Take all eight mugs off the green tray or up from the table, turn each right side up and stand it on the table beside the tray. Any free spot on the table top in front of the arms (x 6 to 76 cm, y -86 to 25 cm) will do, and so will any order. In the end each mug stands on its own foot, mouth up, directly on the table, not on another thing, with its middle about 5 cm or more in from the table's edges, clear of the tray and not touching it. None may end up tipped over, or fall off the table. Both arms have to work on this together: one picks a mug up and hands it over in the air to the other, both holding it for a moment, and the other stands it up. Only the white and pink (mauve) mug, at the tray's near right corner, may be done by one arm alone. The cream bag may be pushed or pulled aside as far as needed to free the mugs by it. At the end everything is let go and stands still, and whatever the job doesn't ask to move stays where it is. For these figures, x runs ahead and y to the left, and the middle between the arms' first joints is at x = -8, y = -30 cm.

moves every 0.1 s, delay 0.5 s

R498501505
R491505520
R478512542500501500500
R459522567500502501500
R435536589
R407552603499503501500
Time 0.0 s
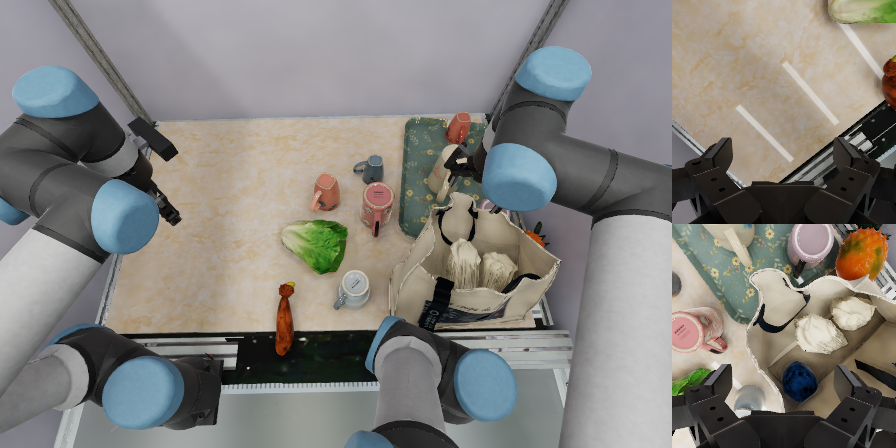C564 R568644332502600501575500434085 L415648327501600498577498436085

R419545582
R398558580
R421545555
R400559554499502501500
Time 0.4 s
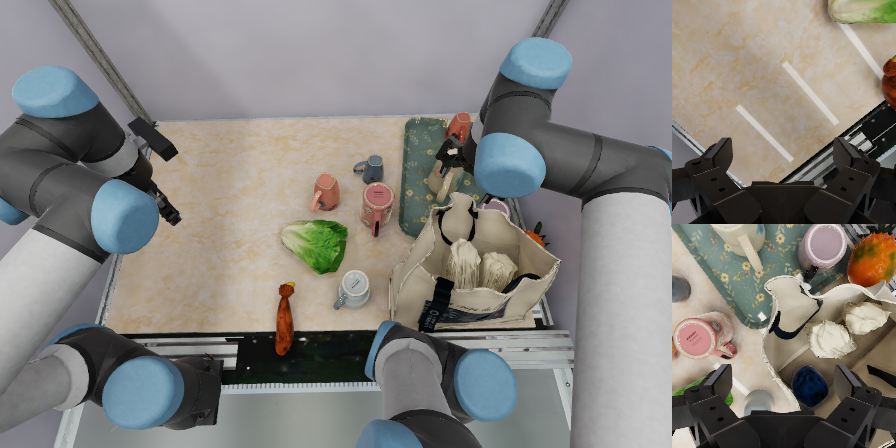C564 R561647343501600502574500433085 L415648327501600498577498436085

R382571548
R401560536
R392567529499502501500
R399564519
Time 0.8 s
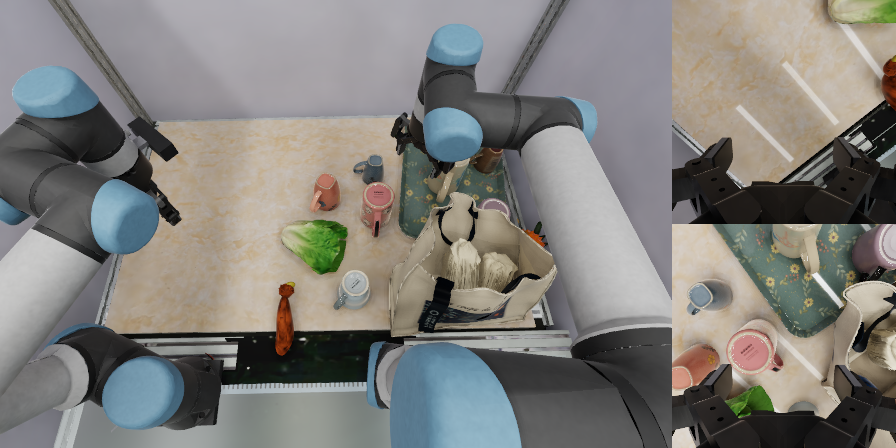C564 R537660366501600501573500431085 L415648327501600498577498436085

R414555511
R438540506
R461526502
R479515500
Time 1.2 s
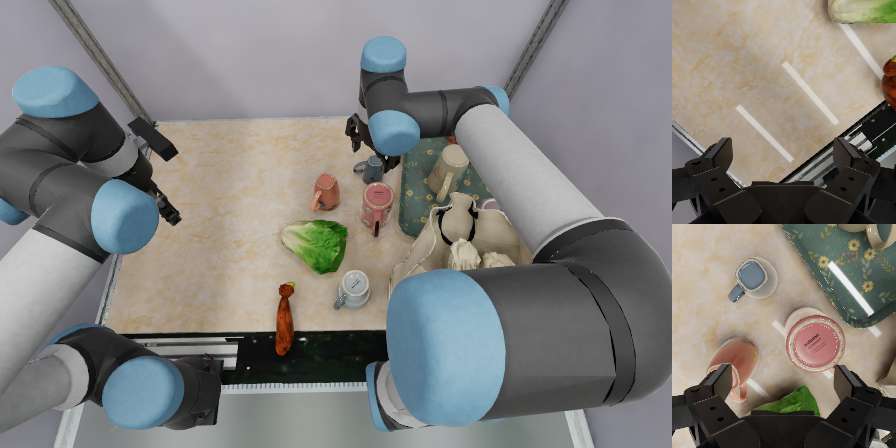C564 R512675375500600501572500430085 L415648327501600498577498436085

R489508499
R495505499
R497503499
R498502499
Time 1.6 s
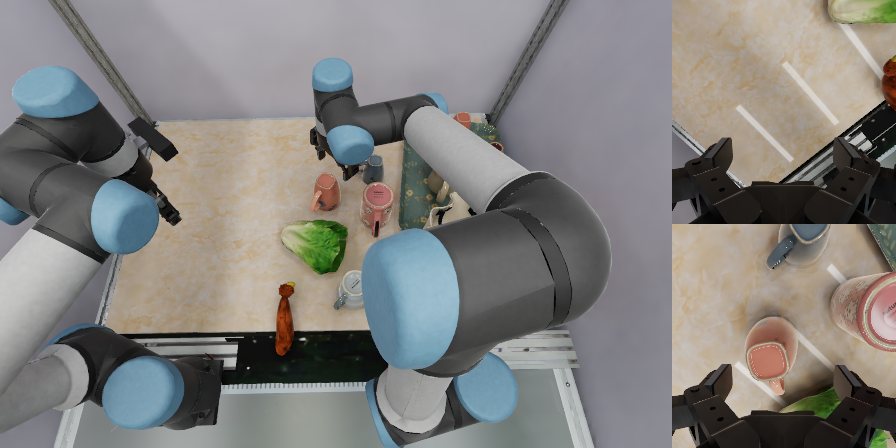C564 R496685377500600500571500430085 L415648327501600498577498436085

hold
hold
hold
hold
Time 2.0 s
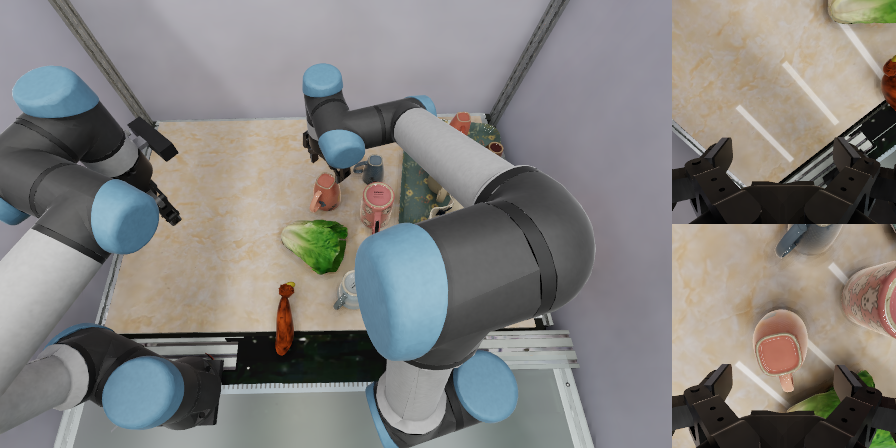C564 R494686377500600500571500430085 L415648327501600498577498436085

hold
R501505501500498500500 L505501502500499498460
R501511501500494499500 L509501504499498496460
R501516502500492499500 L512501505499497495460
R501520502500489499500 L515502507498497494490
R501523502501488499500 L517502507498496493460
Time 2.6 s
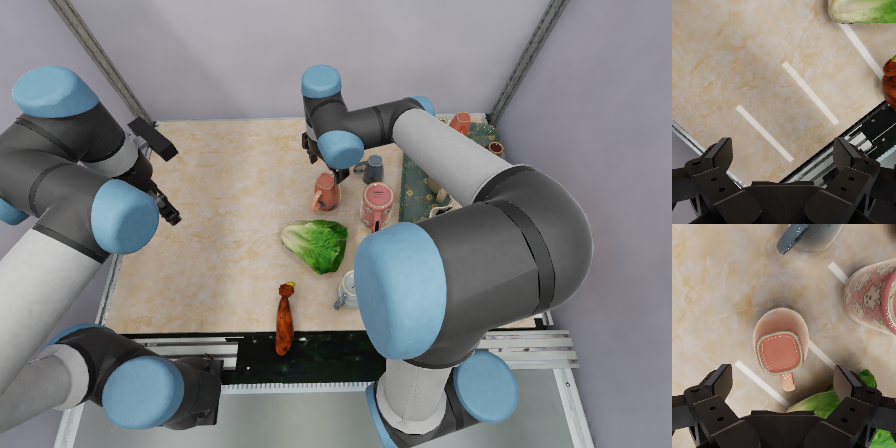C564 R493687377500600500571500430085 L415648327501600498577498436085

R501524501501488499500 L517502508498496493475
R501525501500491499500 L517501508498496493489
R501525500500494500500 L517501508499496493489
R501526499500496500500 L518501508499496493495
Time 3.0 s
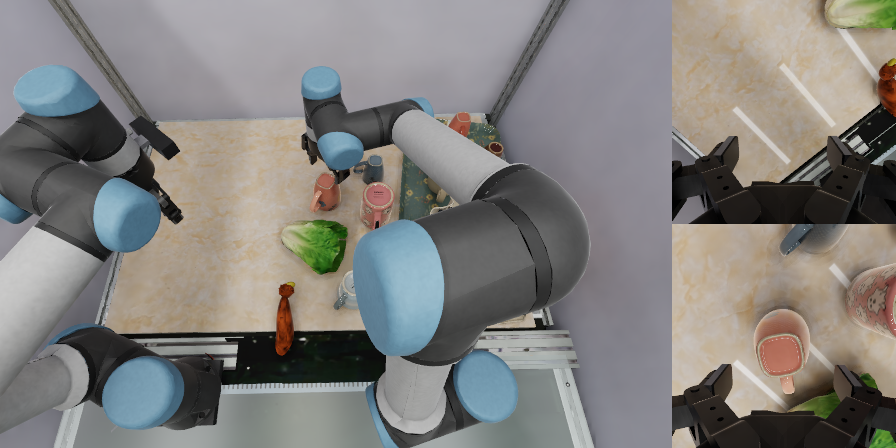C564 R493689377500600500574500433085 L417648328504600498577496437059

R501525499 L517501508499496493500
R501526499 L517501508498496493500
R501526499 L517501508498495493500
R501526499 L518501509498495493500
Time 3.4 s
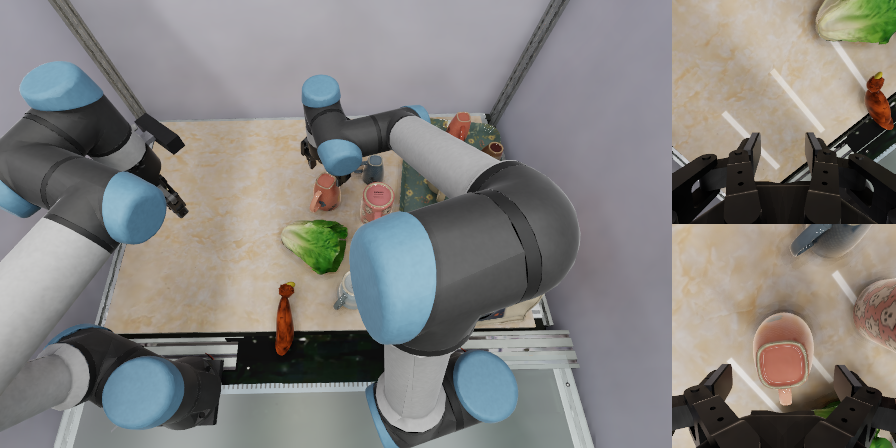C564 R493694378500600501580500440085 L421649330510599497579490439035

R501525498 L517501509498495493500
R501519498499500500488 L517501509499496493500
R501513498499500500488 L517501509499496493500
R501508498499500500483 L517501508499496493500
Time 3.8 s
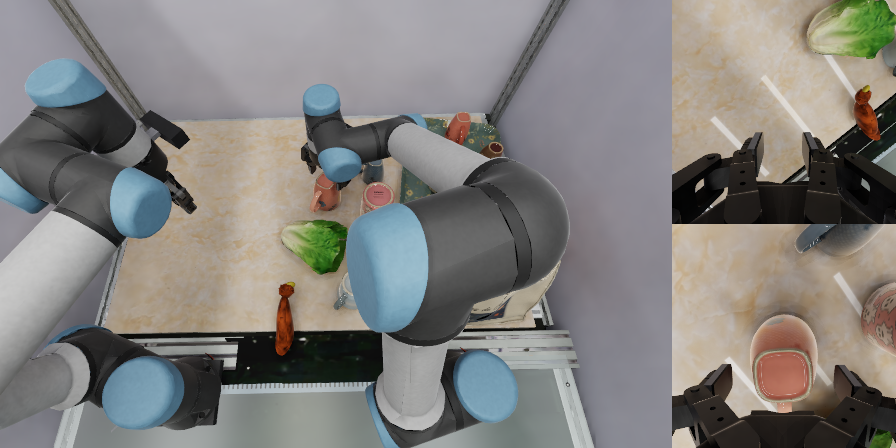C564 R493700378500600501581501441085 L425649332516599496580485442034

R501504499500500500483 L517502508498496493500
R502502499500500500489 L517502508498496492500
R502501499500500500490 L517503508498496492500
R501500499500500499460 L517503508498496492500
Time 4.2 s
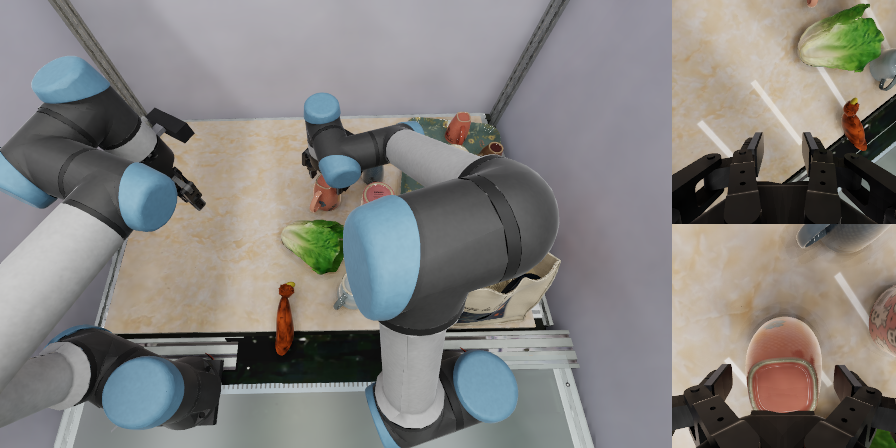C564 R493705378500600501581500442085 L429649334521598495581480445034

R501499500500500499460 L517503508498496493500
R501493499500500499460 L518504508497494491500
R501489499500500499460 L520505508497493488500
R501484499500500500460 L521505508496492486500
